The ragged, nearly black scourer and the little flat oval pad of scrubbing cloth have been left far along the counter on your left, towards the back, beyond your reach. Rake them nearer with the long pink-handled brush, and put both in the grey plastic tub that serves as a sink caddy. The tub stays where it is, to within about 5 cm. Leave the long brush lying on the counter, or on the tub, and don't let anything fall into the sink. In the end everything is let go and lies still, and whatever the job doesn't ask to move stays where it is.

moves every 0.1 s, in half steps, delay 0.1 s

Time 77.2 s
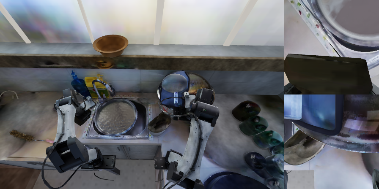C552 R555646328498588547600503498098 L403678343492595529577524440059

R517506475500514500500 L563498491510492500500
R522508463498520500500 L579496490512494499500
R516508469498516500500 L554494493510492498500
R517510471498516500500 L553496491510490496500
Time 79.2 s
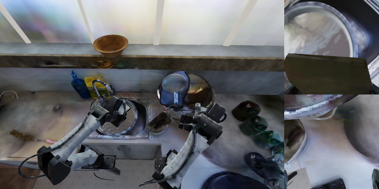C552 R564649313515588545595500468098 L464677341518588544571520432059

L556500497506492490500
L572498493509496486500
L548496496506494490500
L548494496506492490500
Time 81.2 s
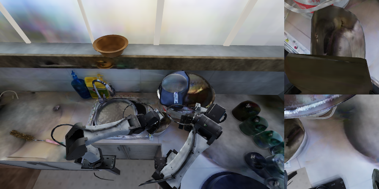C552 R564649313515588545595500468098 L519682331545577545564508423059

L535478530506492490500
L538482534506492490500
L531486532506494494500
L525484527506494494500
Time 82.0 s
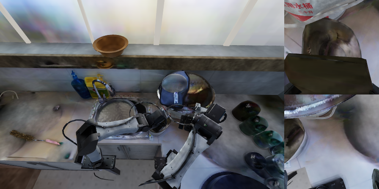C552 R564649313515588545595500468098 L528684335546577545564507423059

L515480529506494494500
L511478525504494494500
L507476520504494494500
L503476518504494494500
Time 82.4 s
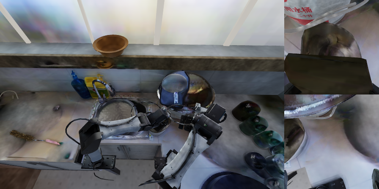C552 R564649313515588545595500468098 L530685337546576546564507423059

L501476516504496494500
L501478516504496494500
L501480516504496494500
L501480514504496494500
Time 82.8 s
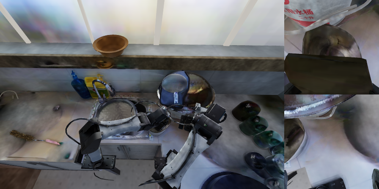C552 R564649313515588545595500468098 L530684338546576546564507424059

L502484508504496496500
L502488506
L500490504
L498494504
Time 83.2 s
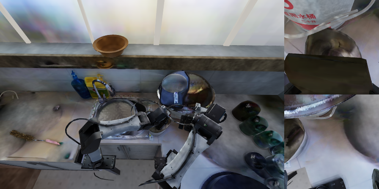C552 R564649313515588545595500468098 L531683339547575547565507424059

L498494502
L498496502
L500496500
hold
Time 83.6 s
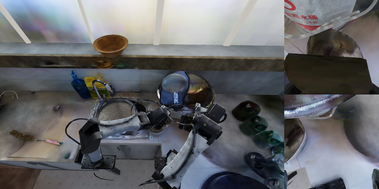C552 R564649313515588545595500468098 L530682339546574548566508425059

hold
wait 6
L508518504
L517540511500504500500
L512570509
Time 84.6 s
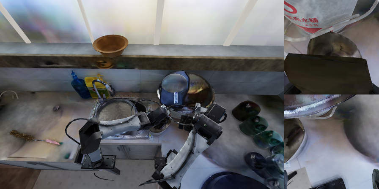C552 R564649313515588545595500468098 L532681340548572550566507425059

L500600502496504510500
L484608493491504516500
L480604491491502518500
L482592493491502516500
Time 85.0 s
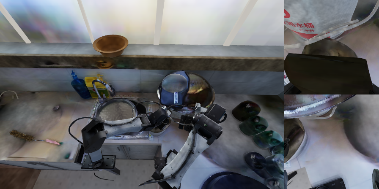C552 R564649313515588545595500468098 L535686341551569551566506425059

L482588493493504514500
L480586493493504516500
L480582491491504516500
L480578493491504516500
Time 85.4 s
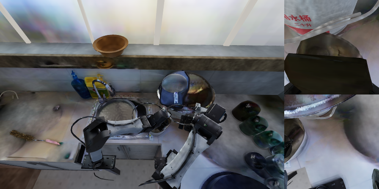C552 R564649313515588545595500468098 L535691341551569551566506425059

L480576493493502514500
L480576493493504514500
L478578491493504516500
L478572491491504516500
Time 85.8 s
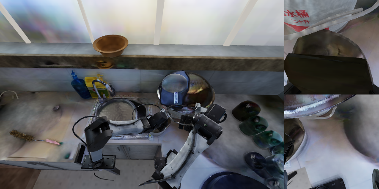C552 R564649313515588545595500468098 L535694342551569551566506426059

L478564491491504516500
L480558493493502514500
L480558493493504514500
L480558493493504514500
L480558491493504514514
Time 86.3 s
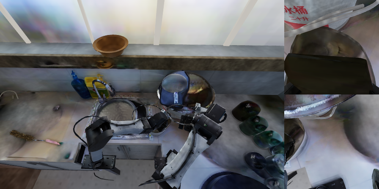C552 R564649313515588545595500468098 L535696341551570551566506426059

L482548491493504512509
L490526496496502508500
L496510498
L498508496
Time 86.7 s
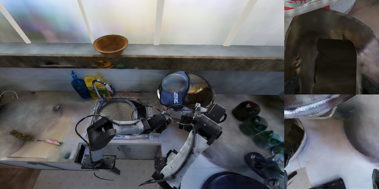C552 R564649313515588545595500468098 L533701341547573549566508425068

L498506496
L498506496
L498506496
L500504498
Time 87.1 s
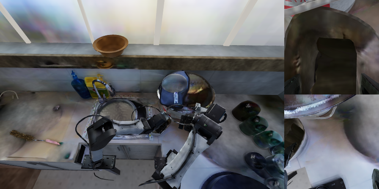C552 R564649313515588545595500468098 L532702341547573549566508425068

L500504498
hold
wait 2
L502468498
L502432498
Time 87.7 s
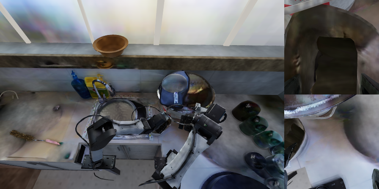C552 R564649313515588545595500468098 L532702341547574549566508425068

L492404492
L491376488507500486500
L477366479511498479500
L467368474513498475500
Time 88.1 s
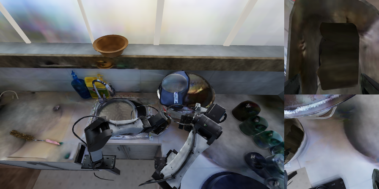C552 R564649313515588545595500468098 L527701338538581543564510424068

L454394466511496481500
L433434469507490488500
L423456482504484490500
L422462496504480490500
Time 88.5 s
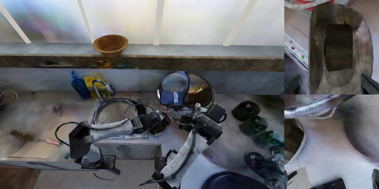C552 R564649313515588545595500468098 L518687332544578545564508424068

L419464510504474490500
L415468524506470490500
L406476532506466490500
L433474525506472490500
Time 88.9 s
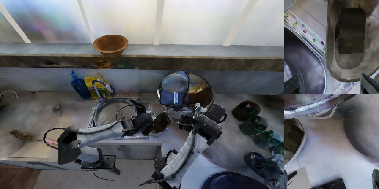C552 R564649313515588545595500468098 L506686332539579548570508429068

L433476525506472490500
L425478526506472492500
L408482530504468492500
L435476523506474492500
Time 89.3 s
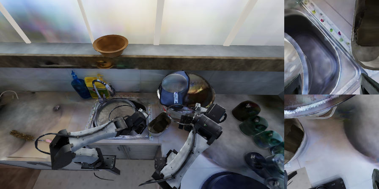C552 R564649313515588545595500468098 L494687334533580551578507438068

L435478521506474492500
L425482520506472494500
L409484524506468494500
L437480519508476492500
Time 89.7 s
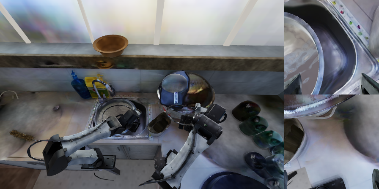C552 R564649313515588545595500468098 L483687337526581553584507447068

L435482517508476494500
L425486514506474496500
L409486516506470498500
L437482513508478496500
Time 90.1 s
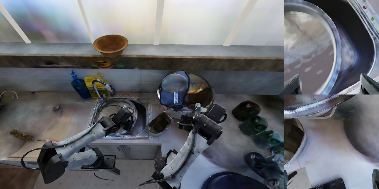C552 R564649313515588545595500468098 L473688339520581555589508456068

L437484511508480498500
L427488511506476500500
L411488512506472500500
L439486509508482498500
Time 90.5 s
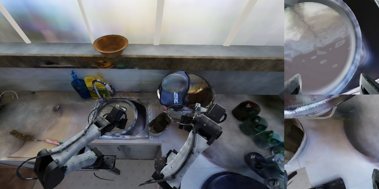C552 R564649313515588545595500468098 L459688340510582556595509470068

L440486505506484500500
L430490505504480502500
L414490506506476504500
L440488505508484502500
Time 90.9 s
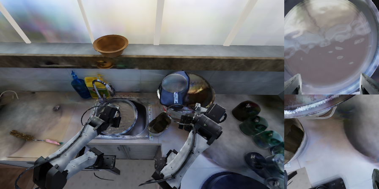C552 R564649313515588545595500468098 L447688341501583556598510482068

L440488503506484502500
L432490507506482504500
L416490508506476504500
L442488505506486504500
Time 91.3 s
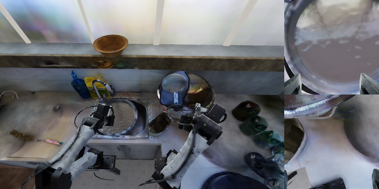C552 R564649313515588545595500468098 L436688342493584554599513494068

L444488507506486504500
L433488511506484502500
L417488516506478504500
L445486515506486502500
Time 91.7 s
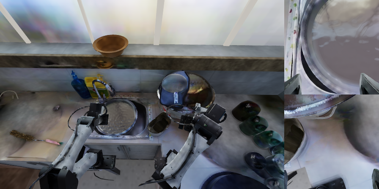C552 R564649313515588545595500468098 L424689343485584551599515505068

L447480521508488502500
L435474529510484502500
L418470536512480503500
L444464531514488505500
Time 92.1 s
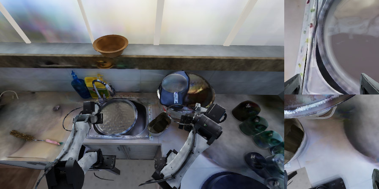C552 R564649313515588545595500468098 L413692344479587546598516515068

L444462535514488505505
L434460541514484503505
L416460546514478503500
L440462537514486505500
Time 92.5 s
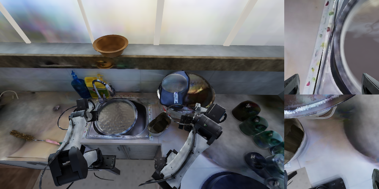C552 R564649313515588545595500468098 L403692347475587542596516524072

L440462537514486505500
L430462543514484505500
L412462548512478505500
L436464537512486505500
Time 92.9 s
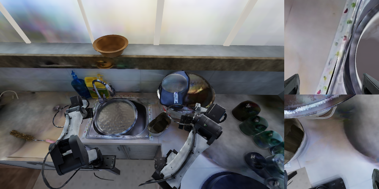C552 R564649313515588545595500468098 L393693351472588539593515533072

L436464537514484505506
L426464540516482505506
L410466546514478505500
L434466533514484505500
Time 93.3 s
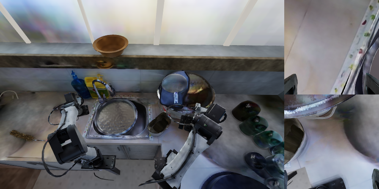C552 R564649313515588545595500468098 L382693355469588536590515541078

L432466533514482505500
L424468536516480505500
L406472542516474503500
L432472531514480503500
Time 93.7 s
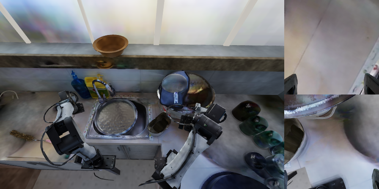C552 R564649313515588545595500468098 L372694359467589533587514548078

L430472531516480505500
L422470534518478505500
L404476535516474503500
L429476527514478503500
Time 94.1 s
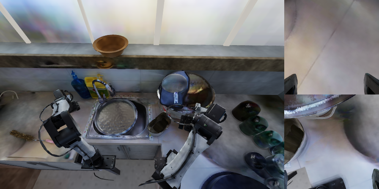C552 R564649313515588545595500468098 L361696362466589531582512556078

L431476525516478503500
L423476528516476503500
L404482529518472503500
L429482523514478503500
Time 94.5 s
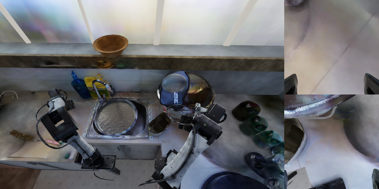C552 R564649313515588545595500468098 L351699365465589529576509564078

L431482521514478503500
L421478528516478505500
L411482528516476503500
L429484517514478503500
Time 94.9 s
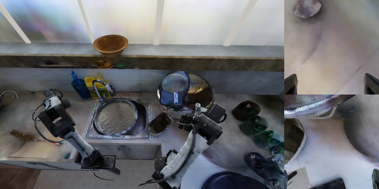C552 R564649313515588545595500468098 L340701368463589528570507571078

L439482515514480503500
L445474519514482503500
L443472519514482505500
L449474516512484505500
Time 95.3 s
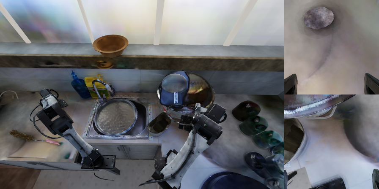C552 R564649313515588545595500468098 L332704370463589527565504576078

L455474512512486505500
L459474512512488505500
L463472510510488504500
L465472510510488504500
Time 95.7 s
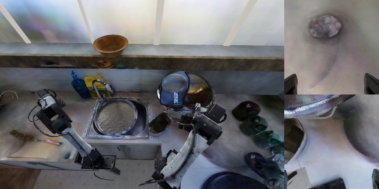C552 R564649313515588545595500468098 L327705370463589526562503579078

L465472512510488506500
L463472510510488506500
L470472507510490506500
L474470505510490506500
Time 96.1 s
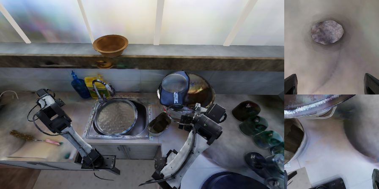C552 R564649313515588545595500468098 L325706371463589526560502580078

L478468505510492506500
L480468507510492506500
L480466507508492506500
L480466507508492508500
